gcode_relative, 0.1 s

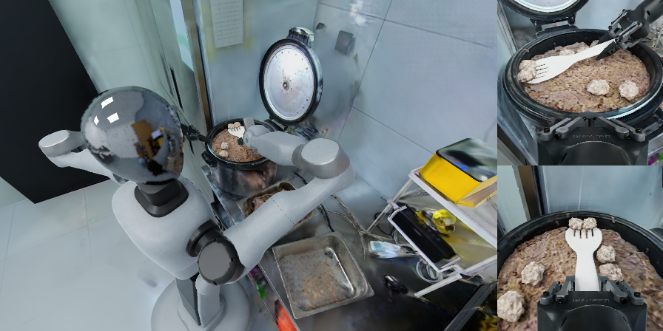R 505 209 294, 39 64 -66, 87 -48 5, 34. L 386 342 289, 62 -50 -61, -63 -78 -1, 0. Camera -105 -402 1019, 50 47 -73, 68 -73 0

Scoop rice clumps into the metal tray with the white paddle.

T1 G91 G1 X0.0 Y-3.8 Z1.9 A2.1 B-0.5 C-0.6 S0.0
T2 G91 G1 X-0.4 Y-0.4 Z0.0
